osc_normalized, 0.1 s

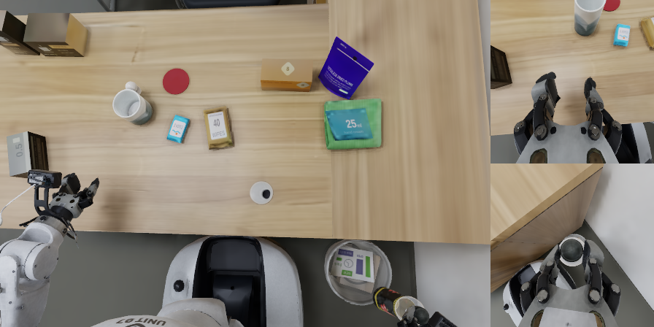R 43 -559 84, 56 -40 -73, -59 -81 -1, 43. L 371 332 141, 76 -7 -64, -9 -100 0, 49. Camera 305 -200 936, 14 10 -98, 1 -99 -10

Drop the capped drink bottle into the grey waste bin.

[-0.004, 0.002, -0.103, 0.000, 0.007, -0.034, 1.00, 0.000, 0.000, 0.000, 0.000, 0.000, 0.000, 0.16]
